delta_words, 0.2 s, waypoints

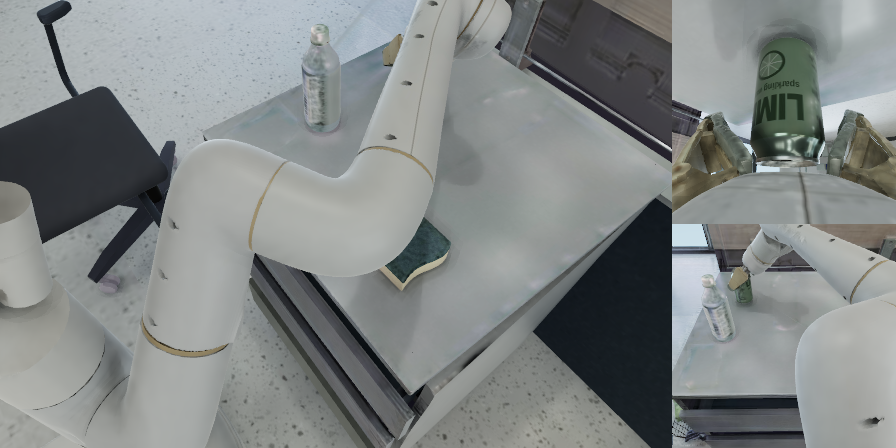R 153 582 768, -7 76 64, -99 0 -12, 100. Camera 669, 0 83 56, 100 0 0

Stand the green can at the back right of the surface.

R left 2 down 5 away 5 tipaway 0 open 1
